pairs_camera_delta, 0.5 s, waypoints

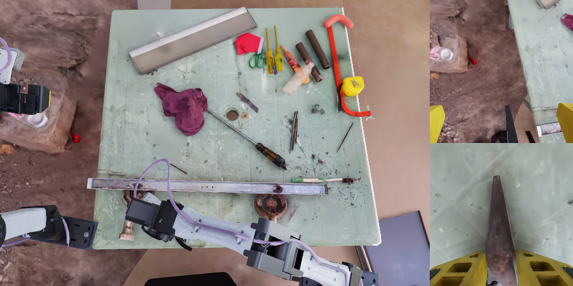R -130 230 1019, -11 24 97, 60 -76 25, 22. L -442 -115 817, 9 -17 98, 99 16 -6, 94. Camera 1051, 0 -32 -95

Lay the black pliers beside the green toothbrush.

R: position x=+3 y=-10 z=-30 rotation rx=-0.2 ry=-0.9 rz=+0.3 grip=-22 | L: position x=+28 y=+5 z=+9 rotation rx=+1.3 ry=+0.9 rz=+5.7 grip=-36
